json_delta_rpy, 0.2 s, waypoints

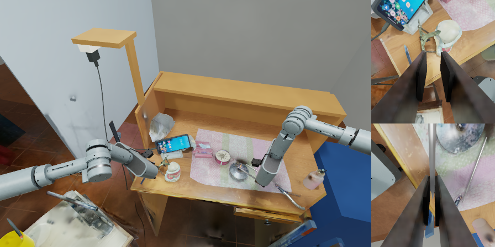R 651 -299 102, 0 0 -100, 83 -56 0, 5. L 692 128 132, 35 -32 -88, -64 -76 2, 19. Base. Camera 301 0 757, 72 0 -69, 0 -100 0

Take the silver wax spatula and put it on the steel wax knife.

{"right": {"position": {"x": 8.4, "y": 25.7, "z": 17.7}, "rotation": {"roll": -0.1, "pitch": 0.1, "yaw": 8.2}, "grip": 0.00}, "left": {"position": {"x": -3.8, "y": -28.8, "z": 18.4}, "rotation": {"roll": -0.9, "pitch": -0.8, "yaw": -5.6}, "grip": 0.50}}
